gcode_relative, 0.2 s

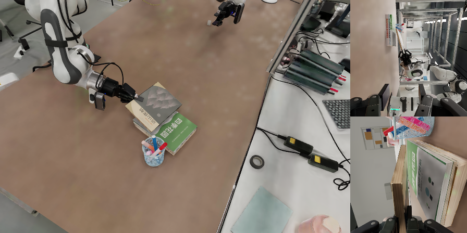R 491 -666 119, 95 20 -24, -25 5 -97, 13. L 568 35 180, -17 -99 0, 0 0 100, 51. Camera 858 -1155 848, -21 54 -81, 89 45 7

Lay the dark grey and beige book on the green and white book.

T1 G91 G1 X0.3 Y1.4 Z-10.1 A0.0 B0.0 C0.0 S0.4
T2 G91 G1 X0.0 Y0.0 Z0.0 A0.0 B0.0 C0.0 S50.4
